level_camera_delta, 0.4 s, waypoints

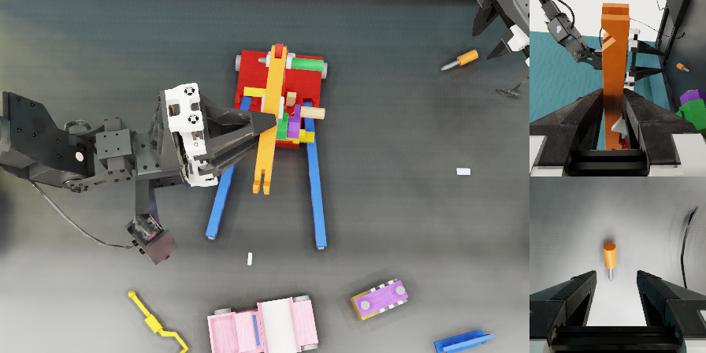R 287 723 390, -11 99 -8, 40 -3 -92, 34. L -7 595 221, 99 1 16, 1 99 -11, 14. Camera 780, -1 96 27, 100 1 0

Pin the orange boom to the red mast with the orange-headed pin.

R499497507503499500499 L500500500500500500486
